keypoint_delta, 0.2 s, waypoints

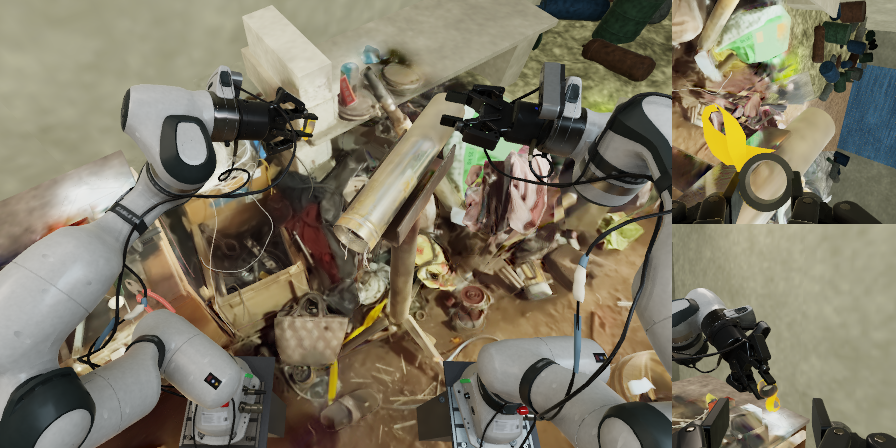R 207 506 553, -96 0 28, 28 -1 96, 62. L -58 596 600, 78 49 40, 33 -85 41, 37. Camera 1195, 0 86 51, 100 0 0

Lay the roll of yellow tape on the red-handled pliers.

R501502496498499496501503505 L477528488468551499490486527
